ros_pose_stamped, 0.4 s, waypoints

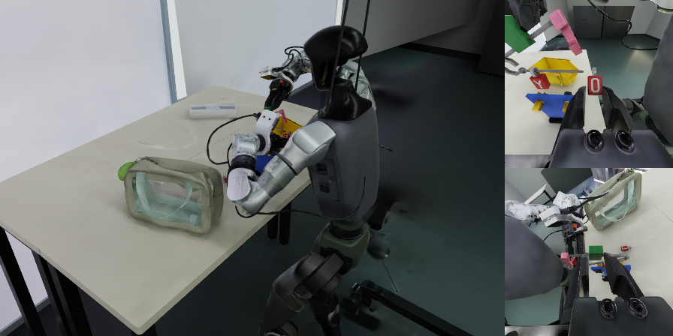R 256 -68 226, -14 88 -45, 91 -7 -42, 20. L 176 -22 166, -11 -95 -29, -99 12 0, 20. Camera -434 949 760, 51 -69 -52, -80 -60 0
right_pose: {position: {x: 0.2562, y: -0.0682, z: 0.2264}, orientation: {x: -0.693, y: -0.497, z: -0.233, w: 0.468}}
right_gripper: {position: 0.0200}
left_pose: {position: {x: 0.1764, y: -0.0215, z: 0.1664}, orientation: {x: 0.534, y: -0.601, z: 0.396, w: 0.443}}
left_gripper: {position: 0.0199}

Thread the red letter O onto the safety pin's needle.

right_pose: {position: {x: 0.2563, y: -0.0681, z: 0.2265}, orientation: {x: -0.692, y: -0.498, z: -0.233, w: 0.468}}
right_gripper: {position: 0.0079}
left_pose: {position: {x: 0.1867, y: -0.0225, z: 0.1663}, orientation: {x: 0.534, y: -0.603, z: 0.396, w: 0.442}}
left_gripper: {position: 0.0082}
